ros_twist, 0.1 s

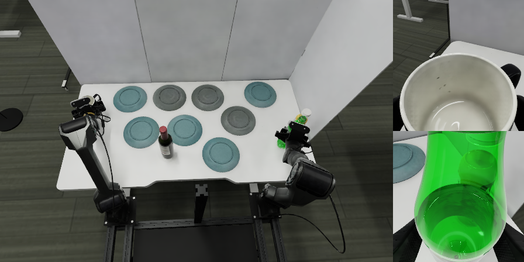R 289 -444 137, 79 -35 -51, -41 -91 0, 63. L 496 522 67, 83 36 -43, 40 -92 -1, 98. Camera -197 16 1032, 49 -3 -87, -3 -100 2

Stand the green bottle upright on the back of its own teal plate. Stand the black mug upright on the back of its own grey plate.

right_twist: {linear: {x: 0.001, y: -0.004, z: 0.005}, angular: {x: 0.00, y: 0.00, z: 0.00}}
right_gripper: {position: 0.044}
left_twist: {linear: {x: -0.001, y: 0.000, z: 0.003}, angular: {x: 0.00, y: 0.00, z: 0.00}}
left_gripper: {position: 0.082}
